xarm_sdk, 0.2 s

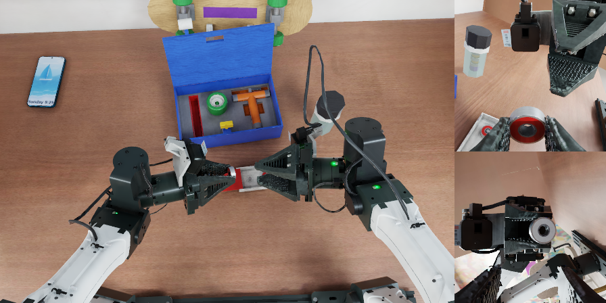R 243 -46 218, 10 98 -18, -31 -14 -94, 39. L 250 24 197, 23 -96 -17, -90 -28 34, 25. Camera 23 20 891, 37 0 -93, -3 -100 -1
right.set_servo_cartesian([243.1, -46.1, 217.9, -101.1, 16.7, -9.2])
right.set_gripper_position(362)
left.set_servo_cartesian([249.9, 23.8, 196.6, 117.3, -67.7, -11.9])
left.set_gripper_position(237)

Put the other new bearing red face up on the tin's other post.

right.set_servo_cartesian([243.9, -68.9, 243.8, -103.4, 1.9, -7.0])
right.set_gripper_position(365)
left.set_servo_cartesian([258.0, 18.7, 186.1, 147.0, -68.9, -42.7])
left.set_gripper_position(0)
